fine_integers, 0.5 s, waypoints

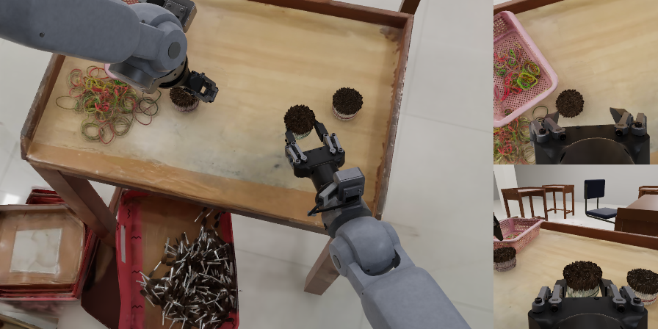R 601 144 247, 61 72 -34, 76 -65 0, 48. L 527 338 292, 31 9 -95, 16 -99 -4, 80. Camera 144 -44 1193, 33 22 -92, 56 -83 0
60065,14418,24735,-20322,-9415,-14251,4783,52690,33793,29205,-30275,-2347,-4962,7993

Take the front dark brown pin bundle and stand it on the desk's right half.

61916,12743,22461,-20810,-8850,-14571,4116,52564,36099,26858,-29577,-5758,-5255,8040
